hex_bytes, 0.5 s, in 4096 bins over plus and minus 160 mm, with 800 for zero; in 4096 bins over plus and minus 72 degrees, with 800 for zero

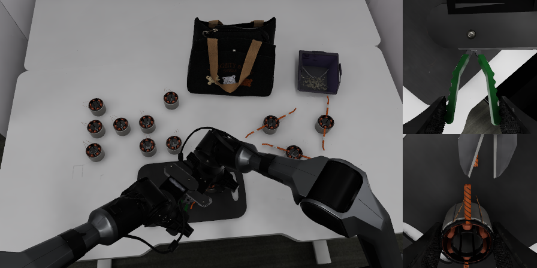R 15 861 281, 1 100 -1, -79 1 61, 46. L -81 778 176, 8 99 12, 77 1 -63, 48. Camera 897, -1 90 44, 100 1 0

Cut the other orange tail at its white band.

7FA8027F87FA818CEFFEB8037FD7EC7FF8048008A7
